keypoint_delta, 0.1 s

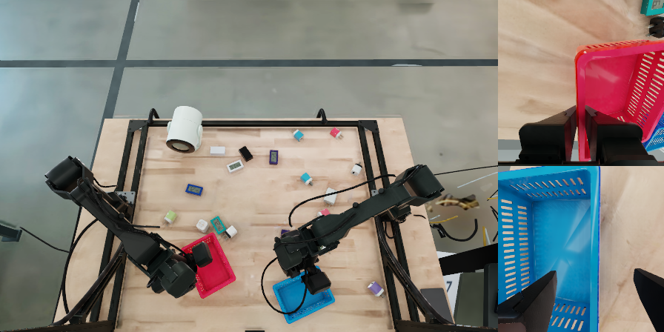R 154 943 92, -11 92 -37, -39 30 87, 54. L -164 942 91, 36 93 -10, 85 -29 45, 6. Camera 1027, 0 91 43, 100 0 0

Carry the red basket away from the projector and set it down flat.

R500500500502499496498501504 L480518488495501494504498500
